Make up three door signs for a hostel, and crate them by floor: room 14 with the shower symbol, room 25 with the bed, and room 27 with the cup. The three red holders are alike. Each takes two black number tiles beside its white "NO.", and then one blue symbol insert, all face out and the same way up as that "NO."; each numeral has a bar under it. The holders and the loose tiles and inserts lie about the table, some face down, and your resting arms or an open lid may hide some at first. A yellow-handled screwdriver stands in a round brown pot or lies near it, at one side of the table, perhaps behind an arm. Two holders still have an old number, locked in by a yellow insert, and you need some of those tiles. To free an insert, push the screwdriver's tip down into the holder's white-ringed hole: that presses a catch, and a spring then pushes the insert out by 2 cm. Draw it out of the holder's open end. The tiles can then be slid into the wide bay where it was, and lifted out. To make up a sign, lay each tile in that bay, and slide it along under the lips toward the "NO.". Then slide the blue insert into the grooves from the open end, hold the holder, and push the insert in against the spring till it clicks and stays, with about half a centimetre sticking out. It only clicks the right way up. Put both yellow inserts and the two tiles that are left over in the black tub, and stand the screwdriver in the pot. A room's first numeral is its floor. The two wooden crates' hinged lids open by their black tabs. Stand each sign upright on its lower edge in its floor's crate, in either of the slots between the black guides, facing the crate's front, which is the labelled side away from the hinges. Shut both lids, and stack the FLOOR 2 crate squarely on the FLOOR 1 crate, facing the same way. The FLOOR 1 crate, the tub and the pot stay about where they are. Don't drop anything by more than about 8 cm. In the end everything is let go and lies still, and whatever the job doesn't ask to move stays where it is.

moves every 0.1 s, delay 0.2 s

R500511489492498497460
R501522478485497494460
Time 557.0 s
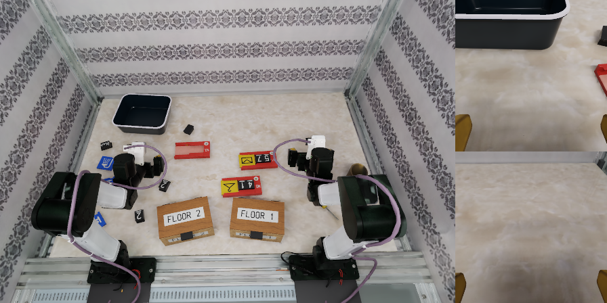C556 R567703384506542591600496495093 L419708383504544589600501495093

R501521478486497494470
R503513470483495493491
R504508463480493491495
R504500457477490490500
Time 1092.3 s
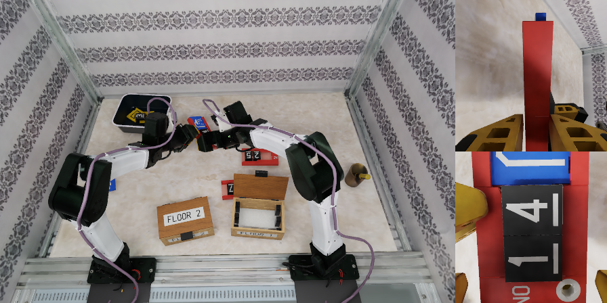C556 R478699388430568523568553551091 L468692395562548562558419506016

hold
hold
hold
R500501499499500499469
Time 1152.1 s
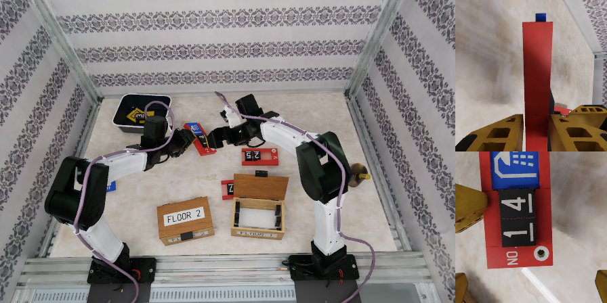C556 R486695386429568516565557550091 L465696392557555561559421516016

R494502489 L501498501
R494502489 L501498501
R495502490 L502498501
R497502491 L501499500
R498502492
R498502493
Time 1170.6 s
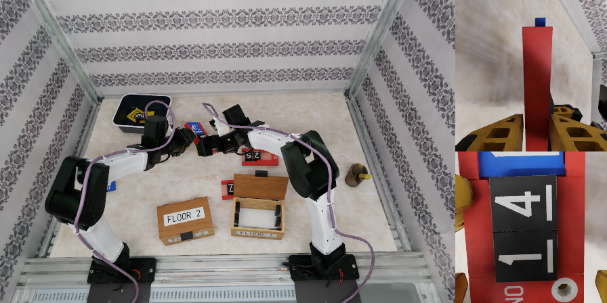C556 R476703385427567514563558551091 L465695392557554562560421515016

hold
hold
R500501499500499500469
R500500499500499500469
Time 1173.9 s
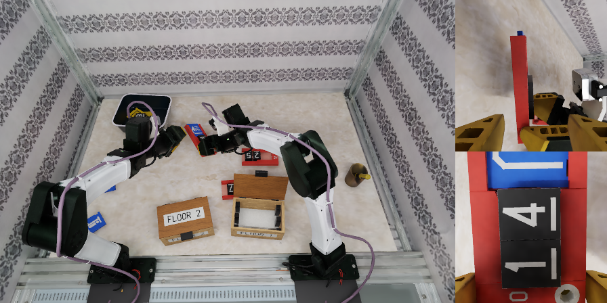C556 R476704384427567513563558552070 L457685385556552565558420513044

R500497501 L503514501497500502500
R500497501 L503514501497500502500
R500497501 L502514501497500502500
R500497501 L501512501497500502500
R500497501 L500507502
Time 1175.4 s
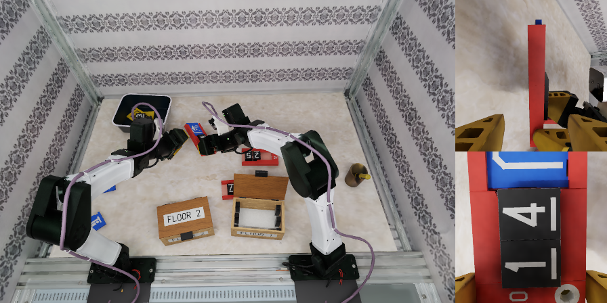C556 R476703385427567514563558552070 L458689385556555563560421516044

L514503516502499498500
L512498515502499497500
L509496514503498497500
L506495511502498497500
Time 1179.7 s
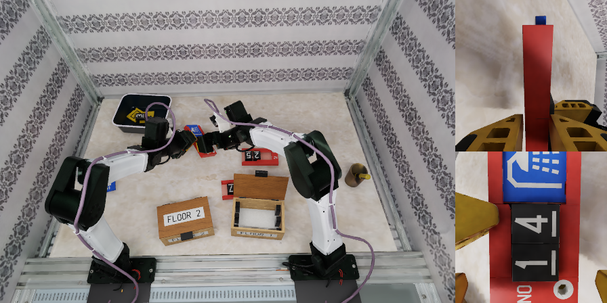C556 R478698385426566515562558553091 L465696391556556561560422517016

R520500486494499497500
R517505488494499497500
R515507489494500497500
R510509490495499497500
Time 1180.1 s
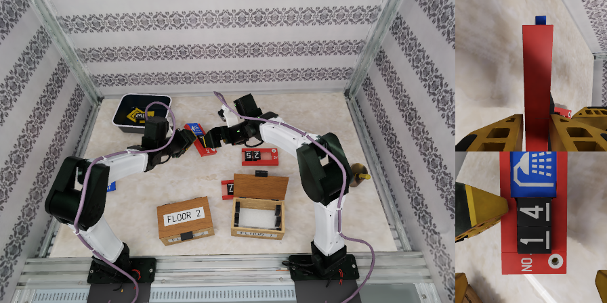C556 R484692385426565516562557553091 L465696392556555562559421516016

R504510489495499498500
R500512489496499498500
R498514490496499498500
R497515491496499498500
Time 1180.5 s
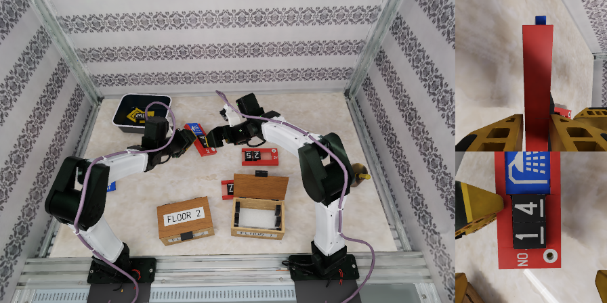C556 R485692385427566516563558552091 L465696392556555562559421516016

R497515491496499498500
R497515492496499498500
R498515493496499498500
R499515493496499498500
R499515493496500498500
R499515493496500498500
R499515494496500498500
R500512496497500498500
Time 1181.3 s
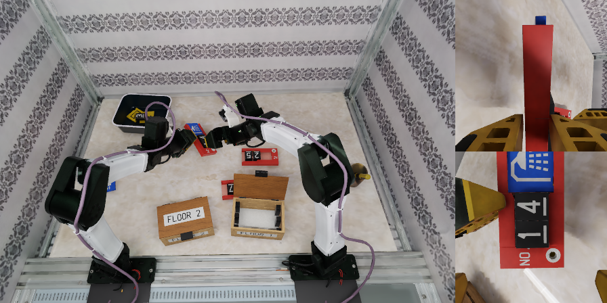C556 R485692384427566515563558552091 L465696392556555562559421516016

R501509499
R501509499
R501509500
R501508500
R501506500
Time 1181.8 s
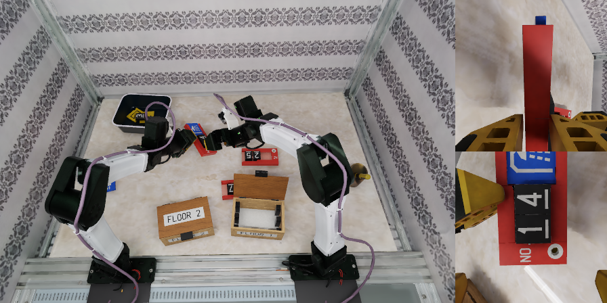C556 R484694383427567514563558552091 L465696392556555562559421516016

R501502500
hold
hold
hold
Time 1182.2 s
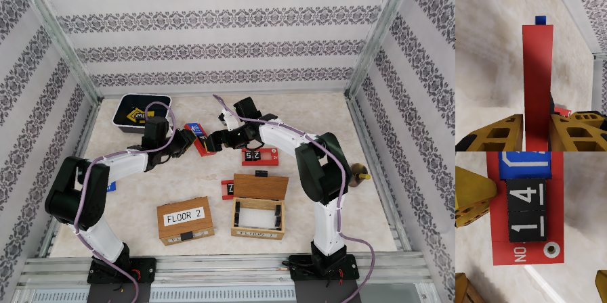C556 R484696383428568513563558551091 L465696392556555562559421516016

R494502503501500501500
R487505507502501502500
R482509507502500502500
R482510507502500502500
R484505507503500502500
R487500509504501502500
R489495510505501502500
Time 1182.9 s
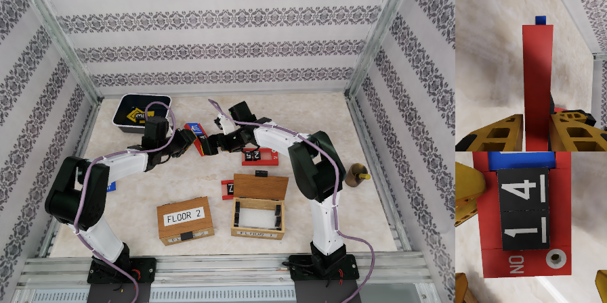C556 R480702382428568510563559550091 L465695392556555562559421516016

R490496510504501502500
R491497509504500502500
R490498509504500502500
R489497509504500502500
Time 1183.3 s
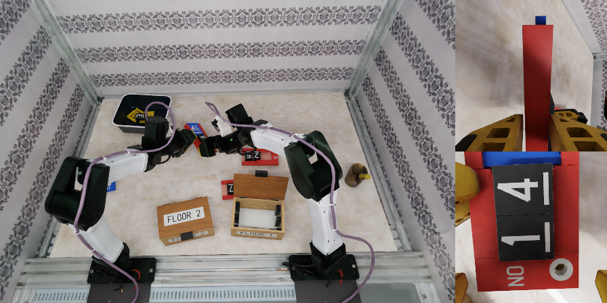C556 R478703382428568510563559550091 L465695392556555562559421516016

R490495509504500502500
R491492510504500502500
R493489511505501502500
R494487511505501502500
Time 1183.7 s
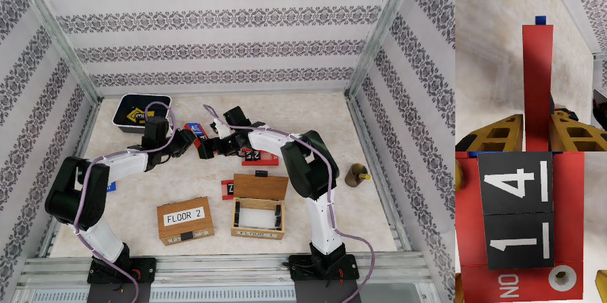C556 R477706381428569509563560550091 L465695392556555562559421516016

R494487511505501503500
R494487510505500503500
R494488509505500502500
R496491507503500502500
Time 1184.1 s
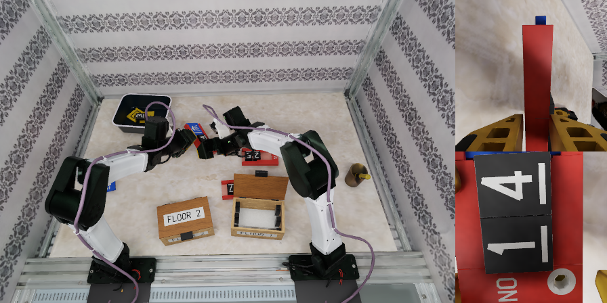C556 R477706382428569510563559550091 L465695392556555562559421516016

R498496503
hold
R501502499
R501502499
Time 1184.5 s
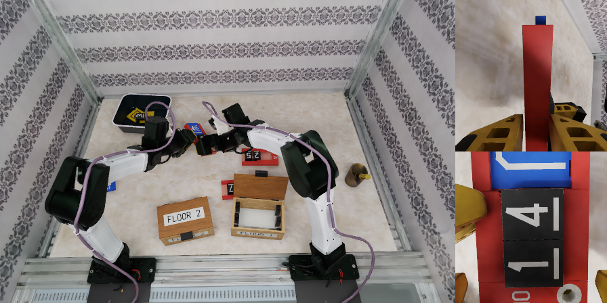C556 R475703384426567513562559552091 L465695392556555562559421516016

R501502499
R501502499
R501502499
R501502499
R500502499
R500502499
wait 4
R500500499500500500469
R500500499500500500469
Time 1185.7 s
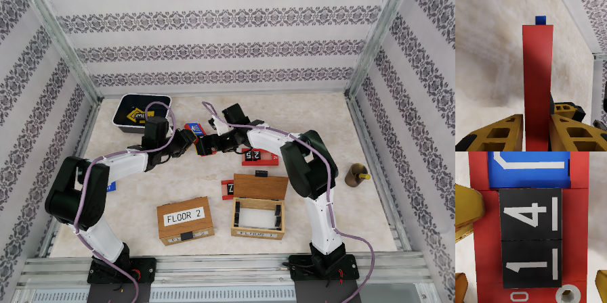C556 R475703384427567513562559552091 L465696392556555562559421516016

R500500499500500500483
R500500499500499500490
R500500499500499500490
R500500499500500500490
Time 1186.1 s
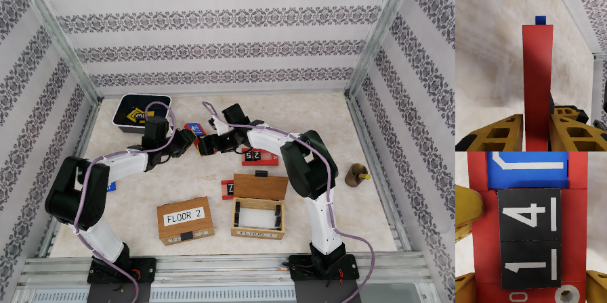C556 R475703384427567513563559551070 L465696392556555562559421516016

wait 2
L500500500500500500522
L500500500500500500522
L499500499500500500517
L499502498
R500498500 L499503498
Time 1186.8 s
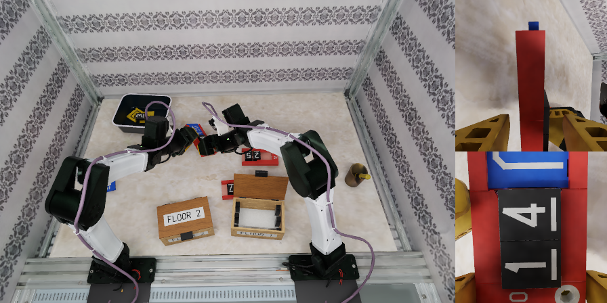C556 R476703384427567513563559551070 L465695392556554562559421516036

R500498500 L499503498
R499498500 L493502491498500501500
R499498500 L487501484496501502500
R499497501 L480494476496501502500
R499497501 L476490470496501502500
R500497501 L477489468496501501500
R499497501 L485497472496502501500
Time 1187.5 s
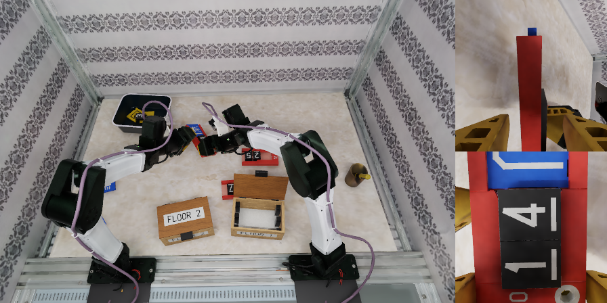C556 R476704384427567513563559551070 L461691390555554564559421516037

R499498501 L489501476496502501507
R499498501 L491503480496502501507
R500497501 L490501482497501501500
R500498501 L493501485
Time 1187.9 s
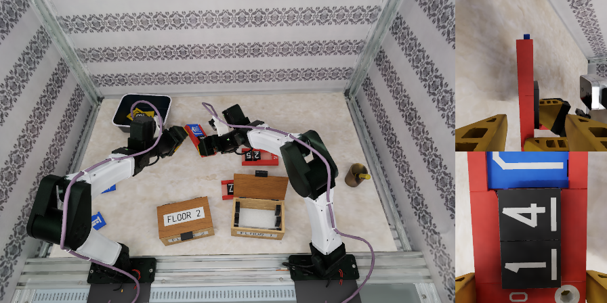C556 R476704384427567512563559551070 L458687387554553565559421516041

R500498501 L498506487497502501500
R500498501 L502512489496503501500
R500498501 L504515491496503501500
R500498501 L505516493496503501500
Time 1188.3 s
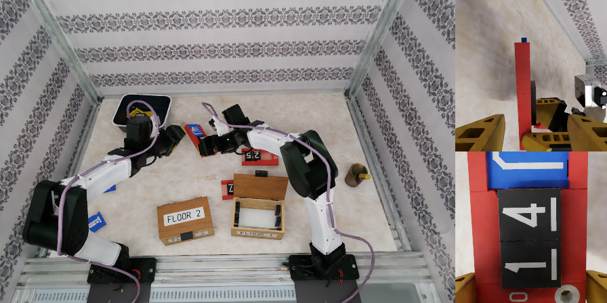C556 R476704384427567512563559551070 L456685386553552567559420515043

R500498501 L506518495496503501500
R500498501 L506517495496503501500
R500498501 L505514495497503501500
R500498501 L505510494498503500500
R500498501 L505508494498502500500
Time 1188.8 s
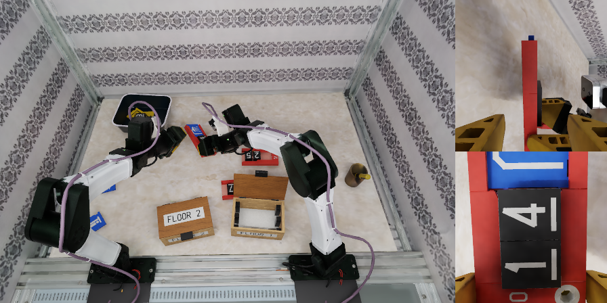C556 R476704384427567512563559551070 L456687386553554565559421517043

R500498501 L505509494498502500500
R500498501 L505509494498502500500
R500498501 L503509494498502500500
R500498501 L501509495
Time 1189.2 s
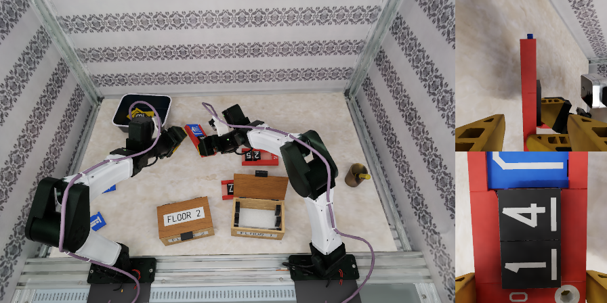C556 R476704384427567512563559551070 L457687386554553565559421516043

R500498501 L501506496
R500498501 L501503498
R500498501
hold
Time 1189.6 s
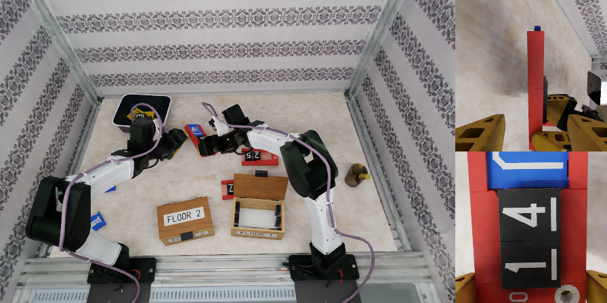C556 R476704384427567512563559551070 L457689385554555564560421517043

hold
hold
hold
hold
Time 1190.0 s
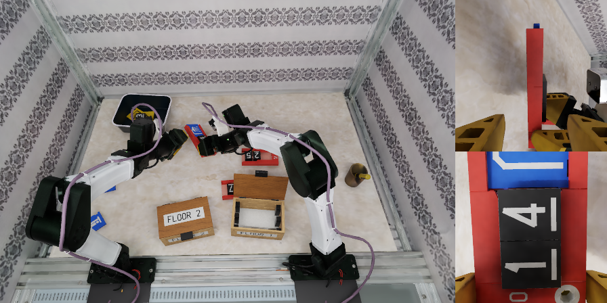C556 R476704384427567512563559551070 L458689385555555563559421517043

L505502505
L511504510501501498500
L514508513
L514505515501501498500
L513499515502500497500
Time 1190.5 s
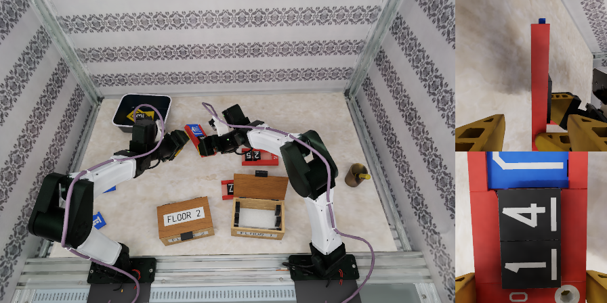C556 R476704384427567512563559551070 L459692385555556562560422517043

L511493515502499497500
L510487515503499497500
L509485515504498497500
L508487515503498497500
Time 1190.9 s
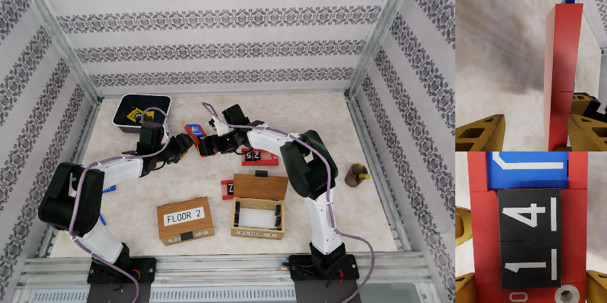C556 R476704384427567512563559551070 L462698386556558559561423518043

L508490514502498498500
L507492515502498498500
R499498499 L506492514502498498500
R497498498 L505491512502497498500
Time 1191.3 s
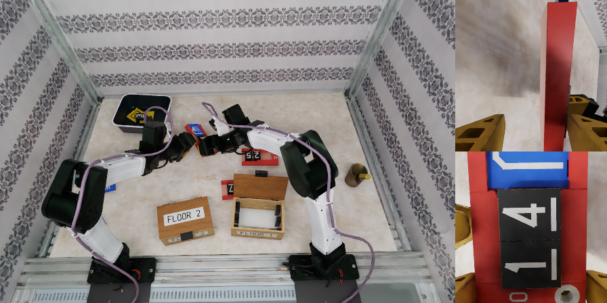C556 R476704384427568513564558551070 L464699388557557559560422517043

R496497496 L504491511501497498500
R496497496 L503491510501497498500
R496497496 L503491510501497499500
R496497496 L503490510501497499500
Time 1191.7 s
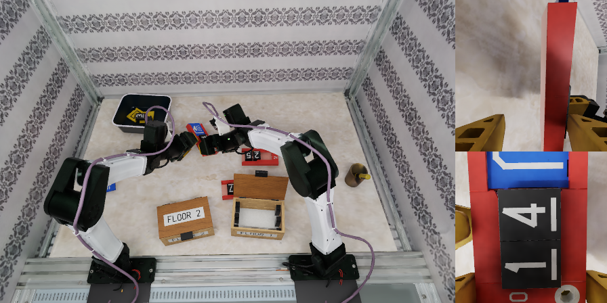C556 R477704385428568514565557550070 L465699389558556559560422516043

R496497496 L503490510501497499500
R495497495 L502491509501497499500
R495497495 L501492507
L497497503
R505500506 L496501501
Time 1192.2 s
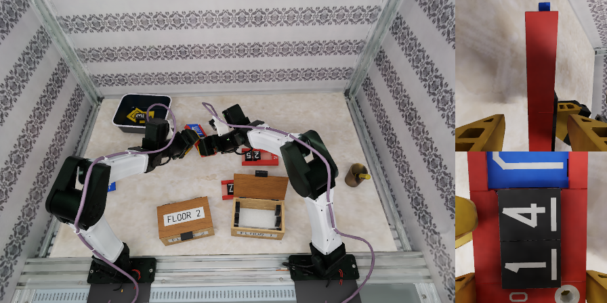C556 R474703383426567511561560552070 L467696391558555560558420516043

R507501508501503499490 L497501500
R506501507501502499490 L497501500
R505501506 L498501499
R504500506 L498501499
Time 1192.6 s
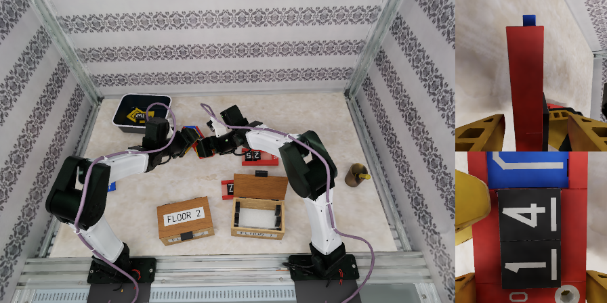C556 R474703382426566510561560552070 L466696391557555561558421516043

R503500505
R502501503
R502502501
R502503500
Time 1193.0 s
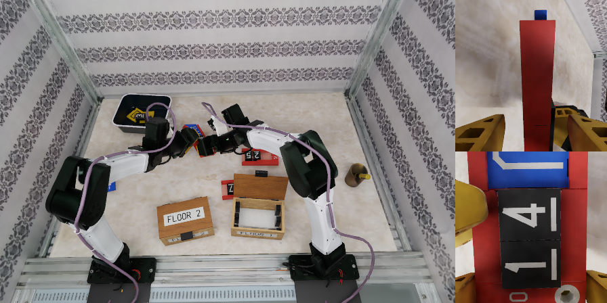C556 R475703383426566511561560552070 L466696391557555561559421517043

R501503500
R501503500
R501503500
R501502499
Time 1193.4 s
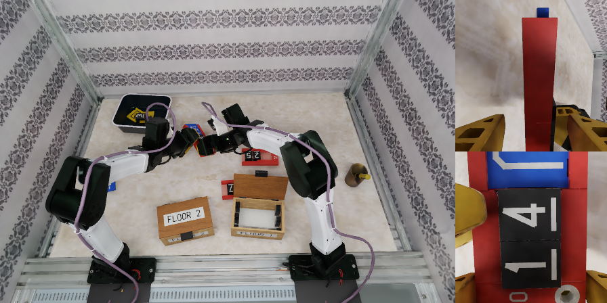C556 R475703384426566512561559552070 L466696391557555561559421517043

R501502499
R500502499
R500502499
R500502499
R500502499 L500500499500501500464
R500502499 L500500499500501500465
R500502499 L500500499500500500483
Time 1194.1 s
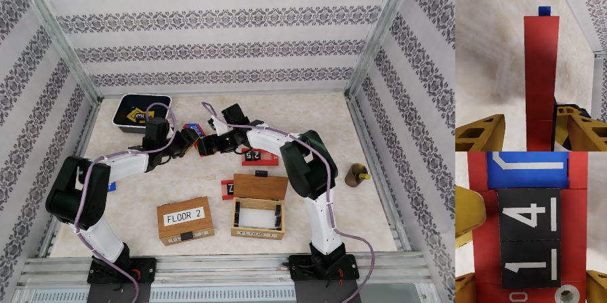C556 R475703384426566512562559552070 L466697391557555561559421517025

L500500499500500500493
L500500499500500500493
L500500499500500500492
hold
hold
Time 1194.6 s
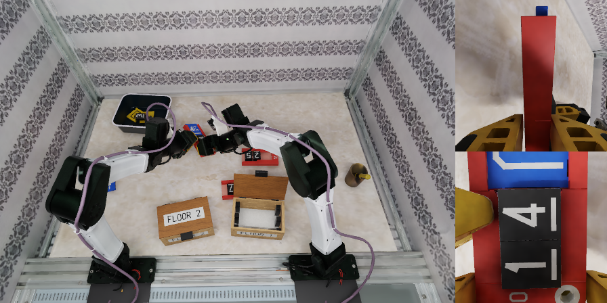C556 R475703384426567512562559552070 L466696391557555561558421517016

R500501499500500499522
R500501499500500499522
R500501499500500499515
L501494504
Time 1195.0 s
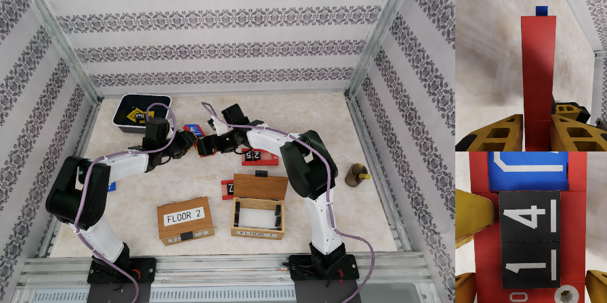C556 R475703384426567512562559552090 L466698390557557559559422519016

L501491505504500499490
L502491505504500499490
R510498497498500499500 L502491505504500499490
R518495494497500498500 L502491505504500499490
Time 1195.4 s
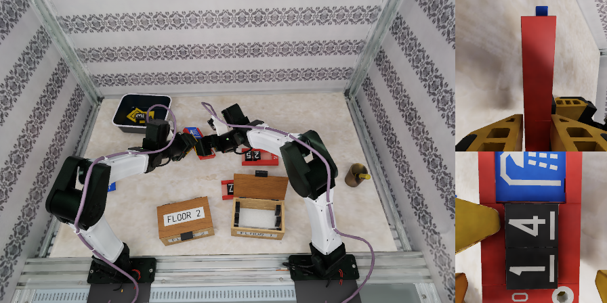C556 R475703384426567512562559552091 L466699389557558559559422519016

R526487491496500498500 L501491505504500499490
R531482489496500498500 L501492505503500499490
R530481485495500498500 L501494504
R523489482494499498500 L501495503
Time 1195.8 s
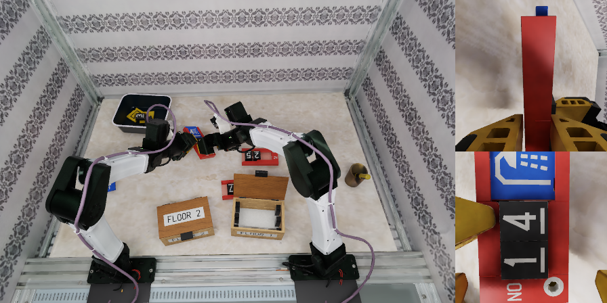C556 R479700385427567514563558552091 L466698390557557560559421518016

R519498480492499498500 L501495502
R516504480491500498500 L501496502
R514506481491501498500 L501496502
R508509482492500498500 L501496502
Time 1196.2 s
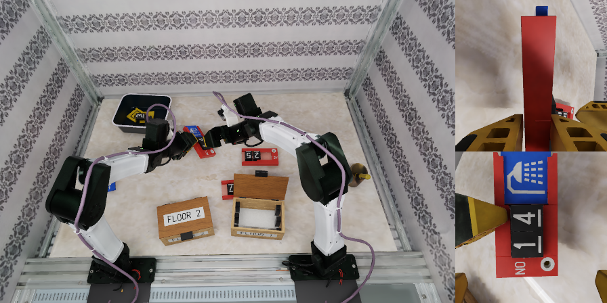C556 R484692386428567517564556553091 L466698390557556560559421518016

R503510483493499499500 L501496502
R500514484493499499500 L501496502
R498516485493499499500 L500497501
R496516486493499499500
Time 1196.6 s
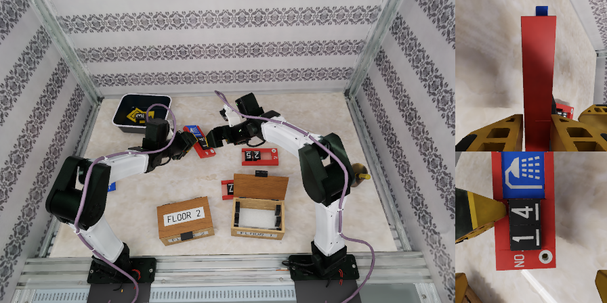C556 R486692385428567517565556552091 L466697390557556560559421517016

R495516486493499499500
R496516486493499499500
R497516488493499499500
R499516489493500499500
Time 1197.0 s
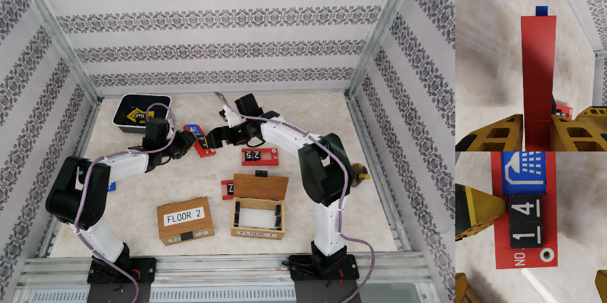C556 R485692384428567516564556552091 L466697391557555561559421517016

R499516489493500499500
R499516489493500499500
R499516489494500499500
R499513491495499499500
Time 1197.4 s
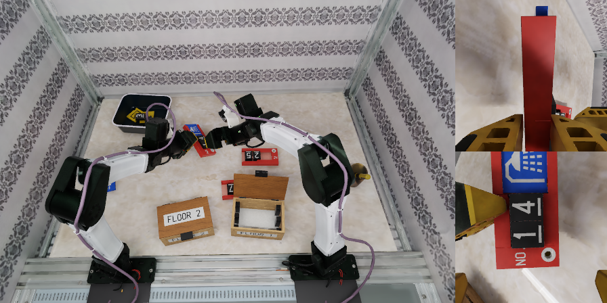C556 R485693384428568516565557551091 L466697391557555561559421517016

R499509495497499500500
R499504498
R499504499
R500504499
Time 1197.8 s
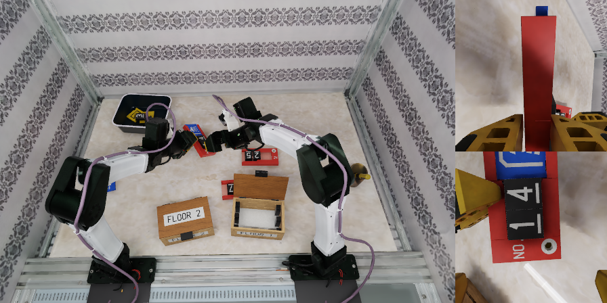C556 R485695382429569514565558550091 L466697391557555561559421517016

R500504500
R500504500
hold
hold
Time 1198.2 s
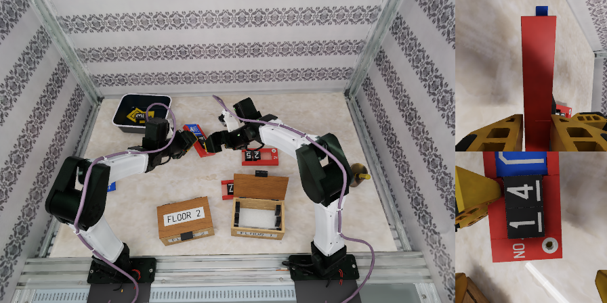C556 R485696381428569512565558549091 L466697391557555561559421517016

hold
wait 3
R493501504502499501500
R485503507503499503500
R480507507503498503500
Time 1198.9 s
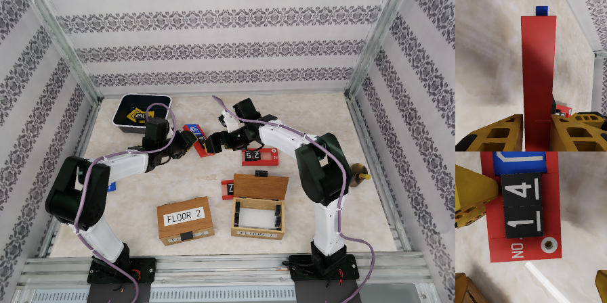C556 R485696382428569512564558549091 L466697391557555561559421517016

R479506506503498503500
R480501505503498503500
R483496506504499503500
R487492507504499503500
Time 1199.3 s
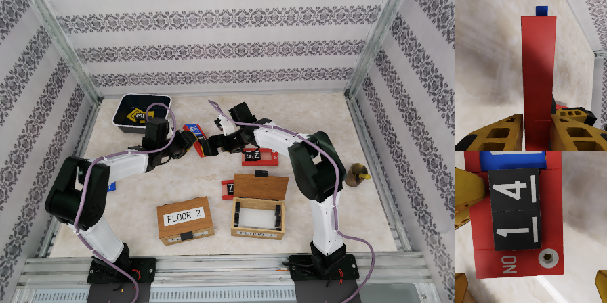C556 R481702382428568511563559550091 L466697391557555561559421517016

R488491507504499502500
R488493507503500502500
R487494507503500502500
R487495506503500502500
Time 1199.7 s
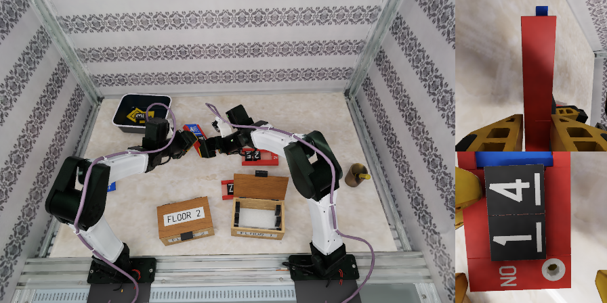C556 R478704382427568510562559551091 L466697391557555561559421517016

R488493507503500501500
R490491508503500501500
R492489508503500501500
R494489507503500501500
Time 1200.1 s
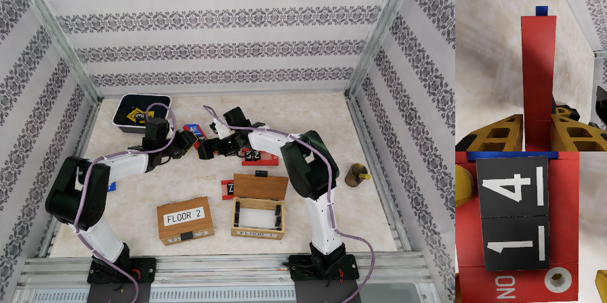C556 R476706381427568509562560551091 L466697391557555561559421517016

R495490506503500501500
R495490506
R495490506503500501500
R496491505
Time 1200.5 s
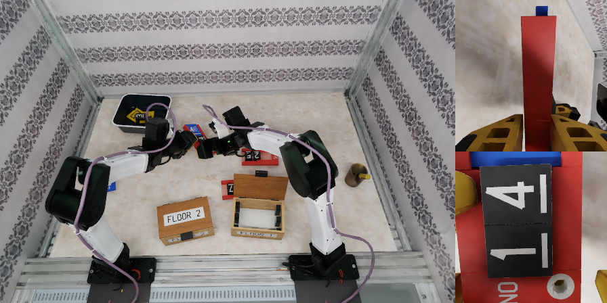C556 R476705382427567510562560551091 L466697391557555561559421517016

R498495502
R499499500
hold
hold
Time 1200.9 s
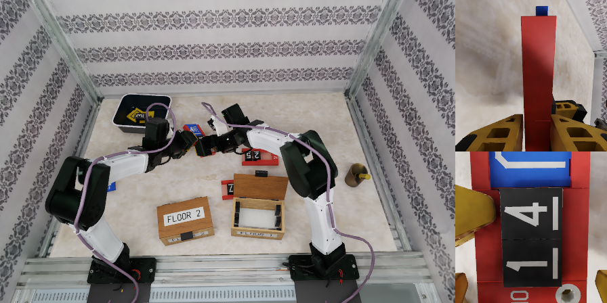C556 R475703383426566511561559553091 L466697391557555561559421517016

hold
hold
R501500501500501499469
R501500501500501499469
R501500501500501499484
